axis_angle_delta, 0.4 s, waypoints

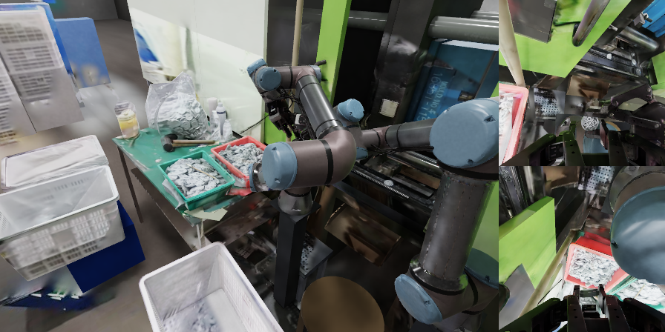R 57 379 284, 6 74 -67, -95 -17 -28, 29. L 47 398 305, 32 -39 -86, 3 -90 43, 38. Camera -730 -274 823, 52 65 -56, 78 -63 0

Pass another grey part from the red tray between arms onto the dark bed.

right position: 8.8 -2.0 -4.1; rotation: -0.18 0.35 -0.92 23.5; gripper: 1.8
left position: -0.3 0.7 0.6; rotation: 0.46 0.89 -0.03 0.1; gripper: 3.7
